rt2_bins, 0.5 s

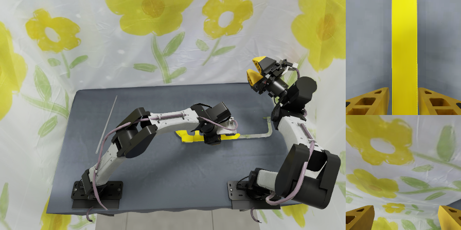R 367 -283 318, 78 61 10, 14 -1 -99, 62. L 225 -181 26, 6 -39 -92, -100 -8 -3, 27. Camera -146 -14 872, 50 2 -87, 0 -100 -2

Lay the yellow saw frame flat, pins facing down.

0 128 128 128 128 128 128 87 128 128 129 127 128 128 118
